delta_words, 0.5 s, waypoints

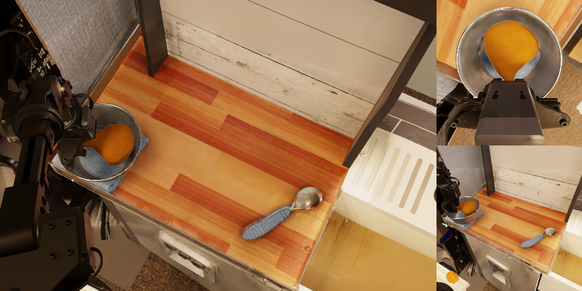R -197 718 288, -1 100 2, 1 2 -100, 20. Camera 767, 0 93 37, 100 0 0

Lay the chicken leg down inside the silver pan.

R down 17 near 2 tipnear 1 open 12
